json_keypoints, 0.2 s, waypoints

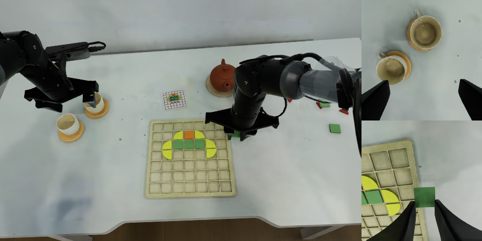R 334 -110 52, 0 6 -100, -11 -99 -6, 24. L 411 288 120, 17 -2 -98, 6 -100 3, 83. Camera 20 -2 630, 54 4 -84, -3 -100 -7
{"right": {"points": [333.6, -117.3, 171.9, 336.4, -87.8, 53.6, 331.4, -131.2, 50.7]}, "left": {"points": [390.1, 290.5, 238.2, 413.8, 236.8, 121.4, 407.7, 339.9, 118.5]}}

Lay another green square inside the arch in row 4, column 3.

{"right": {"points": [322.4, -46.0, 175.9, 314.5, -18.3, 58.3, 311.7, -50.7, 55.3]}, "left": {"points": [390.2, 290.5, 238.2, 413.8, 236.5, 121.5, 407.7, 340.0, 118.4]}}
